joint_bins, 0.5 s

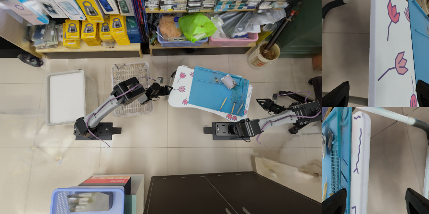R joints -75 182 126 -67 -44 -65, 205 -724 261, 58 55 -60, -14 -66 -74, 63. L joints -54 167 76 56 5 -58, 301 -42 281, 41 -72 -56, -16 -67 73, 72. Camera 0 -1 1296, 16 1 -99, 0 -100 -1

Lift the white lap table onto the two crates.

128 128 127 129 128 128 182 128 128 128 128 128 128 208
